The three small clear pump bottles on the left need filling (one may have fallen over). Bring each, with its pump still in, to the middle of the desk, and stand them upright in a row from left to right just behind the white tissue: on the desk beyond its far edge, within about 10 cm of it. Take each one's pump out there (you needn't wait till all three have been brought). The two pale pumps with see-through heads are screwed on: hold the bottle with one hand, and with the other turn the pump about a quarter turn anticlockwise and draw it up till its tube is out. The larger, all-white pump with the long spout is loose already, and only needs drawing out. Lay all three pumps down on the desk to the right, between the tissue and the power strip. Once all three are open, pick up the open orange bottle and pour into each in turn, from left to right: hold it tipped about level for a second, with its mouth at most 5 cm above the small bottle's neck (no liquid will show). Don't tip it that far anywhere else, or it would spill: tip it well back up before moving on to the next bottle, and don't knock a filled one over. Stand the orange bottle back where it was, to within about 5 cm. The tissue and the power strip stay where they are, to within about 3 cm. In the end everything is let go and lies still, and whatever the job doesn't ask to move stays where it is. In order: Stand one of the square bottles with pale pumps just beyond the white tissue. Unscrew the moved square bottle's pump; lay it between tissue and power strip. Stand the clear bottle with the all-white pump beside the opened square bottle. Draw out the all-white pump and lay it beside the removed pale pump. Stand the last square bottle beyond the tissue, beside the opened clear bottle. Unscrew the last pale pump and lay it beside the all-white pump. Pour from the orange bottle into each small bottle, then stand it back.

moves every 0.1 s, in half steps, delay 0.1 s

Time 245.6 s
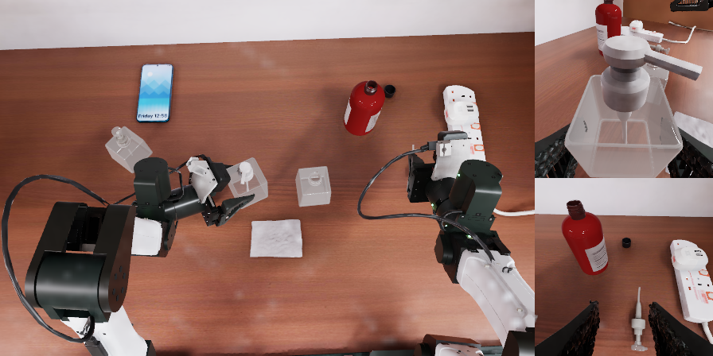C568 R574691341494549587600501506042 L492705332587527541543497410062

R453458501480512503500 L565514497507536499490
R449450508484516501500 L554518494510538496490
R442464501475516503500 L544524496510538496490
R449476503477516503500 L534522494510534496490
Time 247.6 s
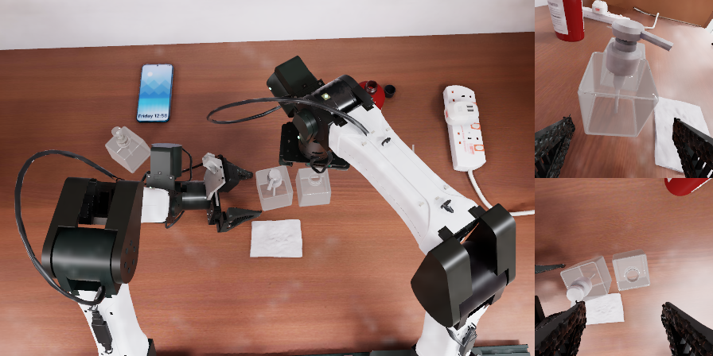C568 R520684336502598521600500490063 L495712329594530514519487403084

R417546484458510503500 L489454508530508493500
R422562490467510504500 L496464507523506494500
R435576491480508503500 L496468504517504494500
R459560487487506501500 L496468504516504493500
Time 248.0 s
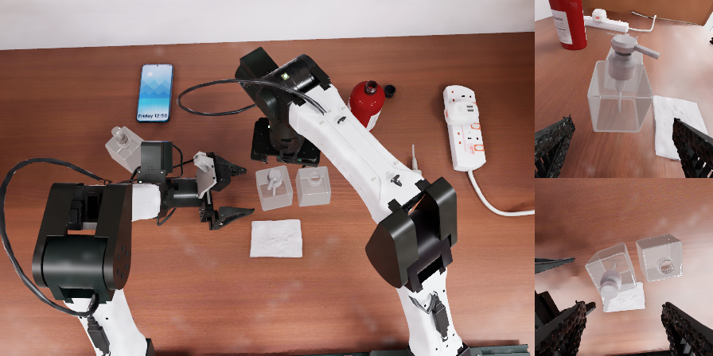C568 R509689335501600504599500487063 L493709329595529515517493402084

R473554493494504500500 L494468506514504494500
R484556496 L496468504514504494500
R492564489492502494500 L496468507514502494500
R497562483490502493500 L496468507513502493500
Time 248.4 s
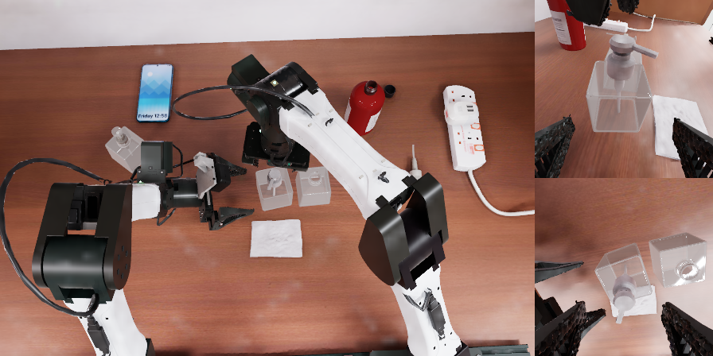C568 R505693336498600503599502486063 L493709329595528514517494402084

R496552484492502494500 L494470506511502494500
R497552483492502494500 L496470504510502493500
R496550484492502494500 L496470504510502493500
R496550484492502494500 L496470504510502493500
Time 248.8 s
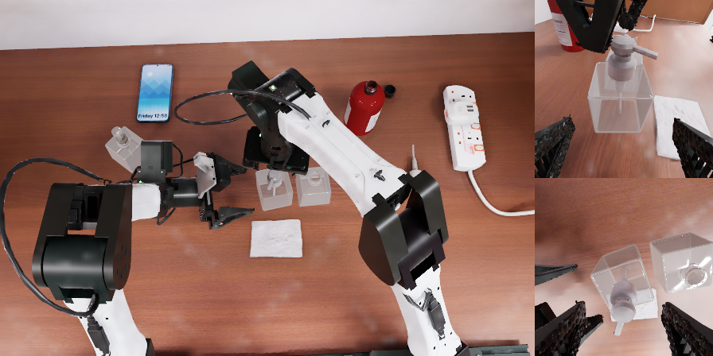C568 R506697336499600503599502485063 L493709330595528515517495402084

R496550484492500494500 L494470503508502494500
R499552484493500493500 L494470503508502494500
R499548484493500493500 L496470504510502493500
R497542483492500494500 L494470506511502494500
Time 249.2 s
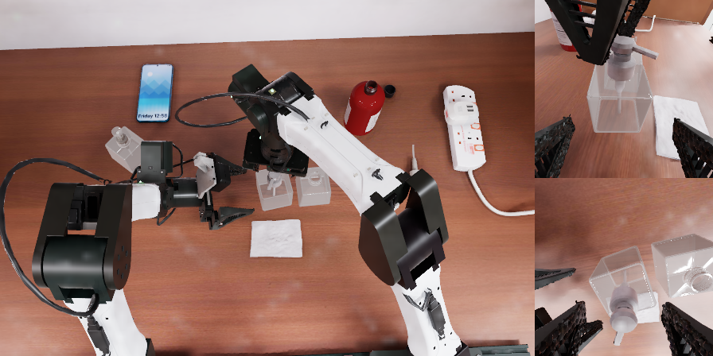C568 R505699336499600503599502485063 L493709329595528514517494402084

R496536484492500494500 L496470504511502494500
R496536484492500494500 L496470504510502493500
R496536484492500494500 L496470504510502493500
R496536484493500493500 L496470504510502493500
R497536486493500493500 L496472504510502493500
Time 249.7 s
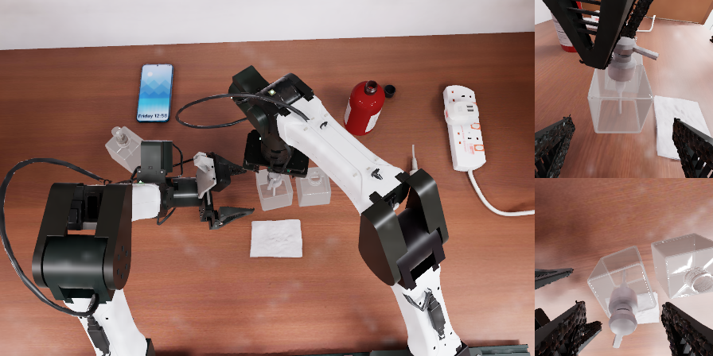C568 R505700336499600503599502485063 L493709330595528515517495401084

R497536486494500494500 L494470503508502494500
R496536484493500496500 L494472503508502494500
R497536483492500494500 L494472503508502494500
R497534483492500494500 L494470506511502494500
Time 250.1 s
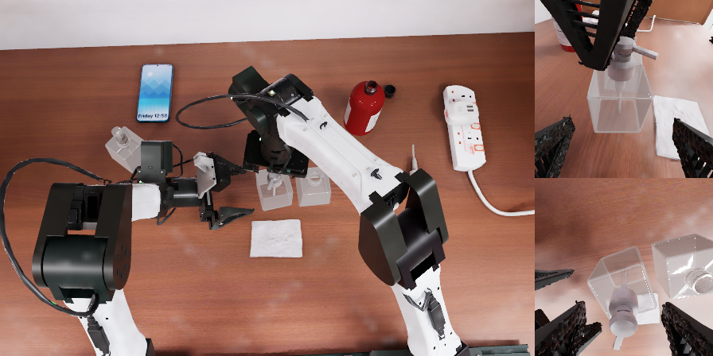C568 R505700336499600503599502485063 L493709329595528514517495402084

R497534483492500494500 L494470506511502494500
R497534483492500494500 L494470506511502494500
R499534484492500494500 L496470504511502494500
R499534484493500493500 L494470506511502494500
R499534484493500493500 L496474504508502494500
R499534484493500493500 L496478504508502494500
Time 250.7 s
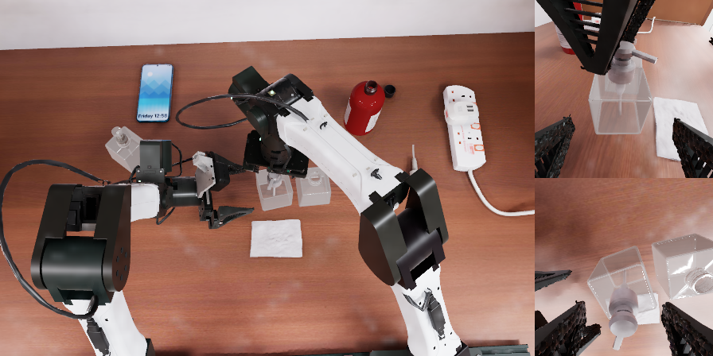C568 R505700336499600503599502485063 L493708330595527515516496401084

R496534484492500494500 L496478504508502494500
R496534484492500494500 L496480504507502496500
R499532484492502494500 L496480504508502497500
R500532486493502496500 L497480506508502497500
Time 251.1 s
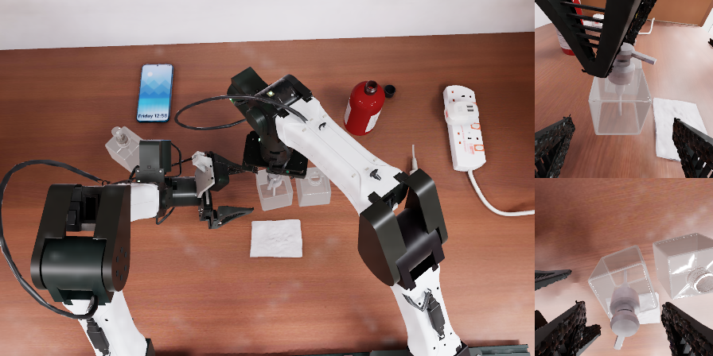C568 R505700335499600502599502486063 L492708330595527514516495401084

R500532486493502496500 L497480506508502497500
R500530489493502496500 L497480506508500497500
R499526490496502496500 L496482504508500497500
R497524492496500496500 L497482503507500496500
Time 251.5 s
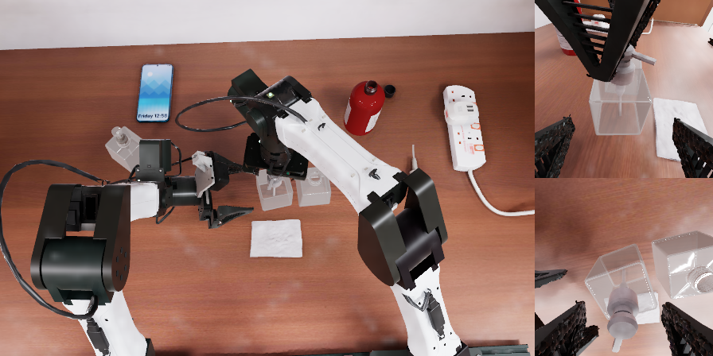C568 R505701335499600502599501485063 L492708330595527514516496401084

R497524492496500496500 L496484501504500496500
R497524492494500497500 L497484500
R497524492494500497500 L496486499
R497524492494500497500 L496486499
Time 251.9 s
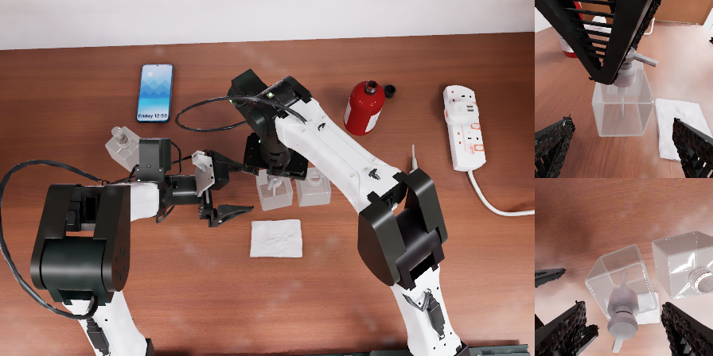C568 R505701335499600502599501485063 L492707330595527515516498401084

R496538484496500496500 L496486499
R496550479496500496500 L496486499
R499544476494502494495 L497486497
R500526483496502496495 L499486499
R499512493499502499493 L500490497
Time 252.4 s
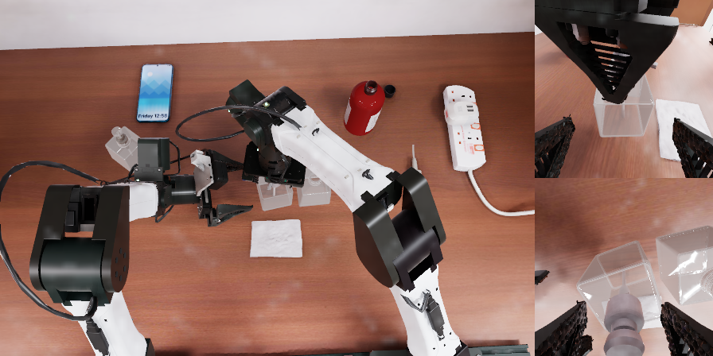C568 R505706333500600500599500486060 L492706331595526515516499401084

R500512494499502499493 L500494497
R501510493499502499493 L500496497
R501510493499502499495 L500496497
R500510494 L500496497
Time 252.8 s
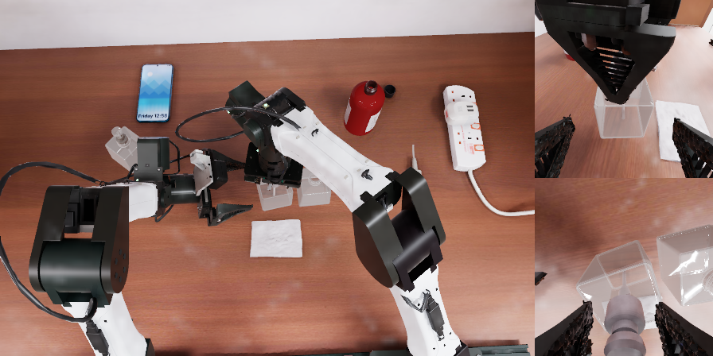C568 R505706333500600500599500485051 L492706331596525515516499401084

R500508494 L500496497
R500508494 L500496497
R500508494 L499498496
R500508494499502499495 L499498496
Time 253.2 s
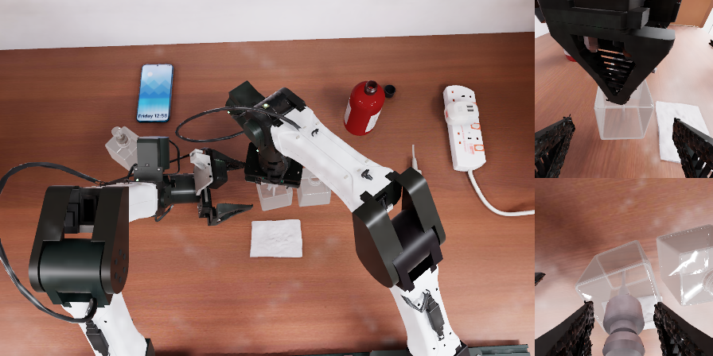C568 R505707333500600500599500485049 L492705331596525515516499401084

R500508494499500499495
R500508494499500499493 L499502496
R500508494499500499493 L499504496
R500508494499500499493 L499504496
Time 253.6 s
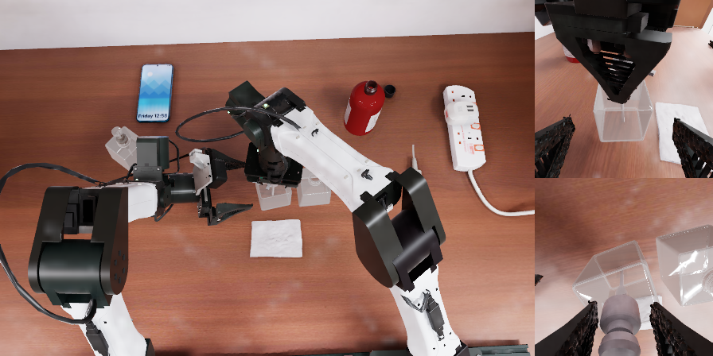C568 R505707333501600500599500485041 L492705331596525515516499401084

R500508494499500499493 L499504496
R500508494497500500493 L499504496
R501508493496500499493 L499504496
R504508493497500497493 L500504497
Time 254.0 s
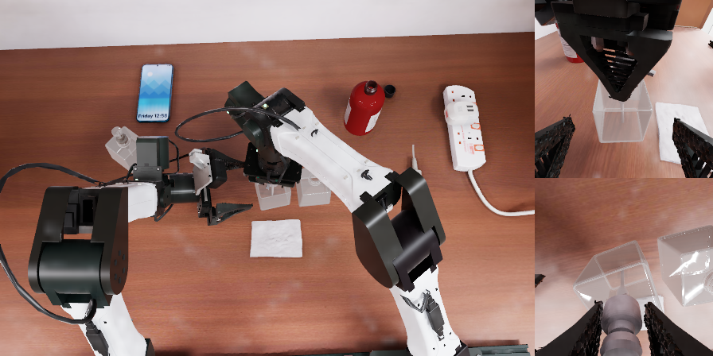C568 R504706333500600501599500485032 L492705331596525515516499401084

R503508494497500497493 L500504497
R503510494497500497493 L500504497
R503508494497500497495 L500504497
R503508494497500497495 L500504497
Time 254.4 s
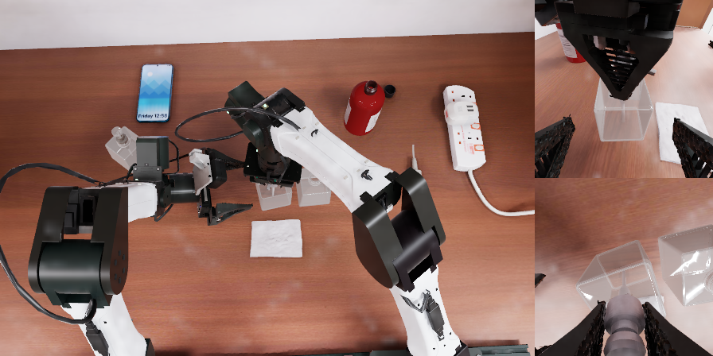C568 R504706333500600501599500485028 L492705331596525515516499401084

R503488497497500497506 L472494491500492500500
R501466501 L443484489500486500500
R497444511 L422474487501480499500
R490450518 L441476494510486499500
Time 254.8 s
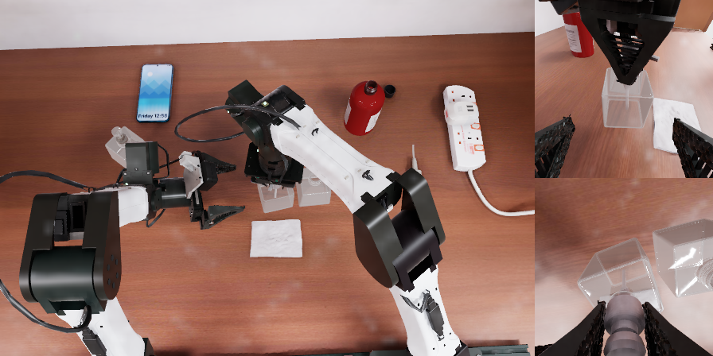C568 R505703332501600498599498485028 L486704329595525520522495403084

R494460514506500503500 L443478491511486500500
R499466507504500504500 L438478486507486499500
R500456506507500504500 L425474484507482499500
R499454507508500506500 L443476491513486501500
